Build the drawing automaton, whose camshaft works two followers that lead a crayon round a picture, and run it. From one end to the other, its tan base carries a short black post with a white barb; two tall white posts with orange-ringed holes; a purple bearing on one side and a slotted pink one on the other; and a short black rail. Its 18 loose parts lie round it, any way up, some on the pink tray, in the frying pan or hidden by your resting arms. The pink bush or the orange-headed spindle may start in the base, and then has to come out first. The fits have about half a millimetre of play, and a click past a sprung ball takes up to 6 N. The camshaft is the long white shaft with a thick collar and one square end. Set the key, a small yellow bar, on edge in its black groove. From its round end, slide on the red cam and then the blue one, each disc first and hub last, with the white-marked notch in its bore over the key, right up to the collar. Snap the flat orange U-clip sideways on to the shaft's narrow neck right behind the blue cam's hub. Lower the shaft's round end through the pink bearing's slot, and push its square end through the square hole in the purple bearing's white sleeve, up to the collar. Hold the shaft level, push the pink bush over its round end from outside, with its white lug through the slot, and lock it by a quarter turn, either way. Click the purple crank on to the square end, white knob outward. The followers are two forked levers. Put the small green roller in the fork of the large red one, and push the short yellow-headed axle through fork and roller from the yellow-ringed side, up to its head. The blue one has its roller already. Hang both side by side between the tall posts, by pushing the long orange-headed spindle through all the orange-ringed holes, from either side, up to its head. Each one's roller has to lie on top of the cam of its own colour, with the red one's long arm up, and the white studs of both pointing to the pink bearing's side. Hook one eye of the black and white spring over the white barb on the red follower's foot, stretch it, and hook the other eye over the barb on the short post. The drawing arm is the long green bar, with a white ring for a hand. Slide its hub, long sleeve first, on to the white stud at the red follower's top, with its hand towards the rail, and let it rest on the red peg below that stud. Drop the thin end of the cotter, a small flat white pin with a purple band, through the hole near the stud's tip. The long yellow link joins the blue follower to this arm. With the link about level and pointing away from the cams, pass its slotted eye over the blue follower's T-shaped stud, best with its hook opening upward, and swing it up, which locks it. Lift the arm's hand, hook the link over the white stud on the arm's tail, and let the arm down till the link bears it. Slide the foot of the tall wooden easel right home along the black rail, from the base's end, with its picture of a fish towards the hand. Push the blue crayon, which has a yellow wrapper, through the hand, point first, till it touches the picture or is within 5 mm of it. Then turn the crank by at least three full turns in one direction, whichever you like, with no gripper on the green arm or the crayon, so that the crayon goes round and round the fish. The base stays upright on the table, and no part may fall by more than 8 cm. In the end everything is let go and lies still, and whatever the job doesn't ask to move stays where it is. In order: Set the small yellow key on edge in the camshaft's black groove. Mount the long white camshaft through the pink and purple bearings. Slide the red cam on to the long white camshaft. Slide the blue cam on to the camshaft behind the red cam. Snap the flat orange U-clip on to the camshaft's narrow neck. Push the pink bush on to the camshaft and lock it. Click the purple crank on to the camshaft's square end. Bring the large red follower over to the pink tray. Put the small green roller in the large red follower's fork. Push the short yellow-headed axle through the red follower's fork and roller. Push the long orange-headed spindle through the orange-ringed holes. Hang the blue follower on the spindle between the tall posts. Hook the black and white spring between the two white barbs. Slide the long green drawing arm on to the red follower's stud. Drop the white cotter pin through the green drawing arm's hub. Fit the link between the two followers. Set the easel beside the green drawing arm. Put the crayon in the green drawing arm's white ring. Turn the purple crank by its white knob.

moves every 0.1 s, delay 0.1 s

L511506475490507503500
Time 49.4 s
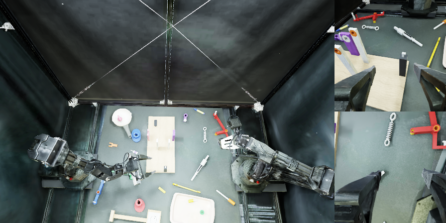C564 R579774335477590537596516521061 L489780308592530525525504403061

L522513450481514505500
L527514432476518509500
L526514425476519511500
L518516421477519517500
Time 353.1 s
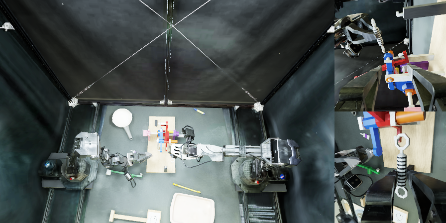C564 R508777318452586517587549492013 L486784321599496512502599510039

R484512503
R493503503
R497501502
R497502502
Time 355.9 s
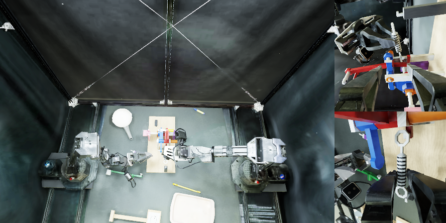C564 R502787319450585516585552492013 L486784321599496512502599510039

R501501498
hold
hold
hold
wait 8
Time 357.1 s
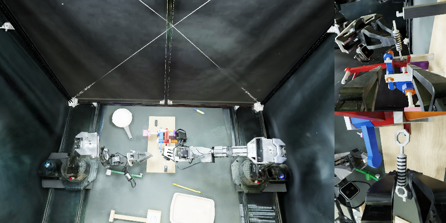C564 R502787319451586516586551492013 L486784321599496512502599510040

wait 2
R499498501
R499495503
R499495503
R498492504
R497491505
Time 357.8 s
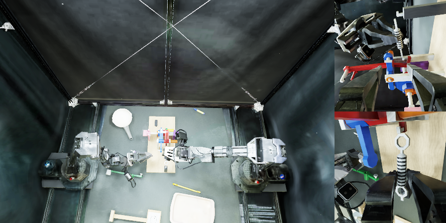C564 R503788318453587515587549490013 L486784321599496512502599510040

R495488505502500503490
R495487506502500503490
R495486506502499503490
R494484506502499503490
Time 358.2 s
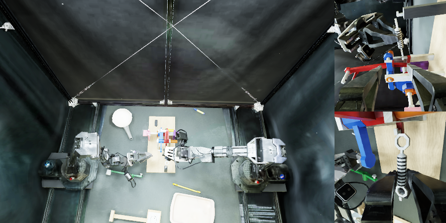C564 R504789318454587515587548490013 L486784321599496512502599510040

R494483507502499504490
R493482507502499504490
R492482506502499504490
R492483507502500504490
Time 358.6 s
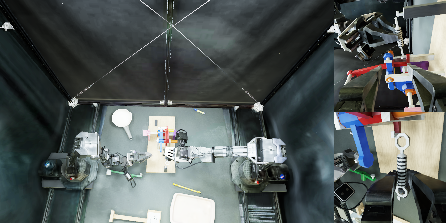C564 R505789318455588514588547490013 L486784321599496512502599510040

R492484507502499505490
R492483507502500505490
R491483507502499505490
R493486507502500504490
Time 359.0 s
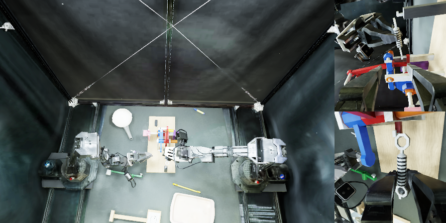C564 R504787318454588515587548490013 L486784321599496512502599510040

R496491505501500503490
R499497502
hold
hold
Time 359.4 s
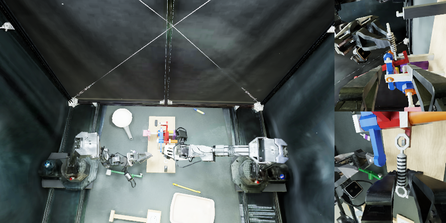C564 R502784320451586516586551491013 L486784321599496512502599510040

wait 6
R500501499499500500490
R500501499498499501490
R500502499497499501490
R501502499497499501490
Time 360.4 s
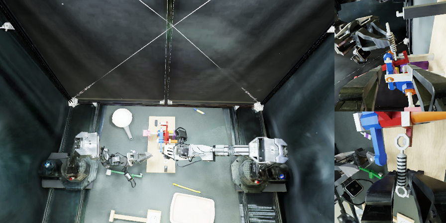C564 R502784319450585514585551491013 L486784321599496512502599510040

R501503499497499501490
R502503499497499501490
R502503499
R503503499
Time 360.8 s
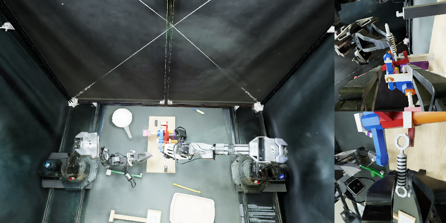C564 R502784319448585511584553491013 L486784321599496512502599510040

R503504499
R502503499
R502502499
R501502499
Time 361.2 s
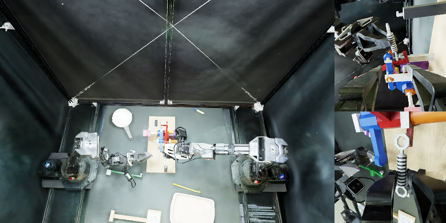C564 R502784319448585510584553490013 L486784321599496512502599510040

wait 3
R500502499
R501504498
R500504498
R500505498
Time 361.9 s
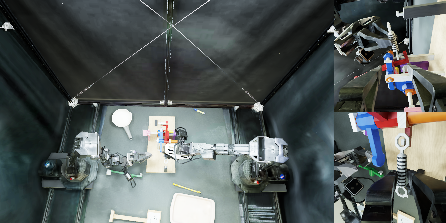C564 R502785319448585510584553490013 L486784321599496512502599510040

R499505498
R499507498
R500508497
R500510496
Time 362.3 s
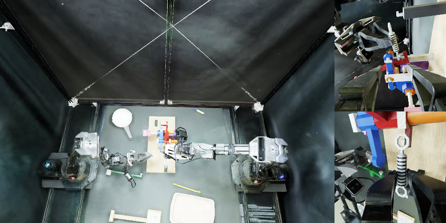C564 R502785319447584511584553491013 L486784321599496512502599510040

R500509496
R500509497
R500508496
R500507496
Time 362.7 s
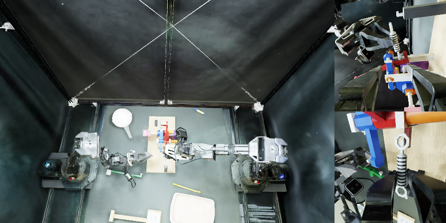C564 R502786319447584511584554491013 L486784321599496512502599510040

R500507497
R500507497
R500506497
R500503498
hold
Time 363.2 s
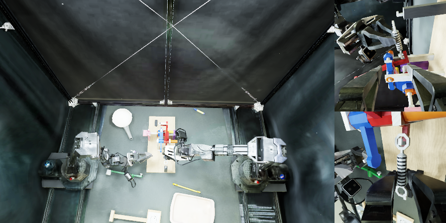C564 R502787318448585510584553491013 L486784321599496512502599510040

hold
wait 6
R500498498
R500497496
R500497494501499501490
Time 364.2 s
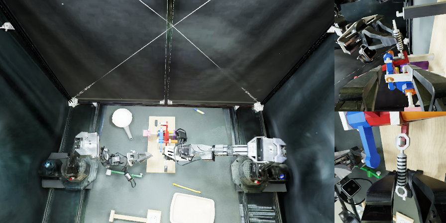C564 R502788318448585510585553490013 L486784321599497512502599510040

R500498492
R500496492503499501490
R501497491503500501490
R500496489503499501490
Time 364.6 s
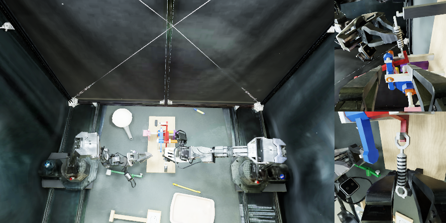C564 R502788316448585512585553491013 L486784321599497512502599510040

R501496490503499500490
R501496493
R501497495
R500495497
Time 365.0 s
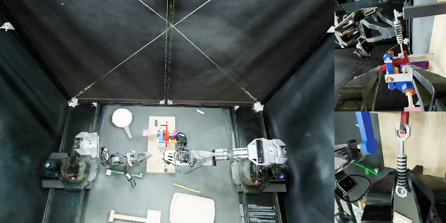C564 R502788314449585514585553493013 L486784321599496512502599510040

R500496498
R500495498
R500495498
R500496498
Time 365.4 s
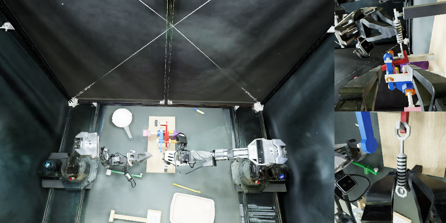C564 R502788313449585514585552494013 L486784321599496512502599510040

R500498499
R499498501
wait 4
R499500500502500502490
R499502501505500502490
